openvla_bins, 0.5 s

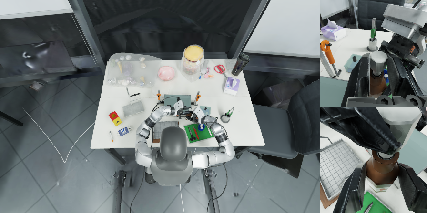R 186 52 1116, -70 -25 67, 61 -70 37, 39. L 188 23 1058, 98 -3 21, 13 87 -48, 19. Camera 1160, -1 -48 -88

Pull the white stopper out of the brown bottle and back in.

128 128 128 129 128 128 76 128 126 125 129 128 129 25
